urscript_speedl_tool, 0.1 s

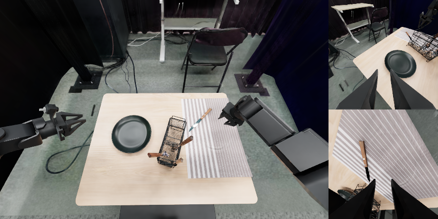R 299 608 291, -23 97 8, 71 22 -67, 35. L -344 498 243, 66 47 59, 67 0 -74, 28. Base. Camera 701, 0 87 50, 100 0 0

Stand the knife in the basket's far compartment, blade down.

speedl(in_tool([0.000, 0.000, 0.000, 0.00, 0.00, 0.00]), a=5) # right
rq_move(162) # right
speedl(in_tool([0.000, 0.000, 0.000, 0.00, 0.00, 0.00]), a=5) # left
rq_move(182) # left
set_base([0.048, 0.003, 0.00])
